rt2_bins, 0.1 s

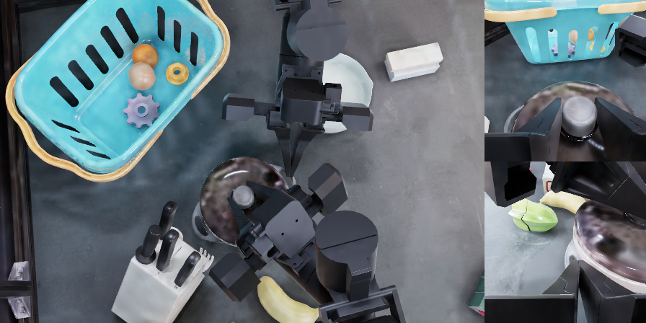R 46 -116 60, 23 86 -45, 97 -25 1, 0. L 115 -82 94, 48 -75 -45, -84 -54 -1, 24. Camera 142 27 764, -5 -22 -97, -98 18 1

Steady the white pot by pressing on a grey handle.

0 128 128 128 128 128 128 255 128 128 127 128 128 128 198
